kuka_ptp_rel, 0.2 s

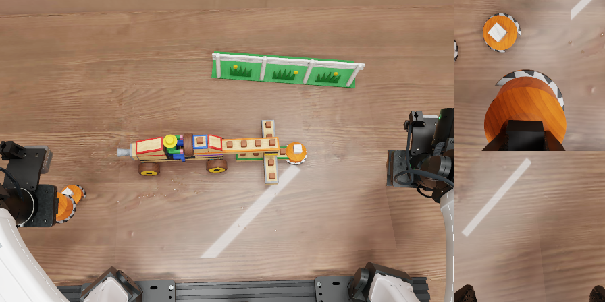R joints -17 66 57 -63 -3 -13, 237 -322 167, 34 -10 -93, -8 -99 8, 58. L joints 40 67 72 -85 9 41, 167 358 220, 24 -2 -97, -4 -100 1, 17. Camera 20 38 903, 33 -1 -94, -2 -100 0

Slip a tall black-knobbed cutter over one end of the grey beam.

R: GRIP(57.6)
L: PTP_REL {A1 -8.43, A2 1.37, A3 0.78, A4 0.44, A5 -0.17, A6 -0.28}
L: GRIP(0.0)
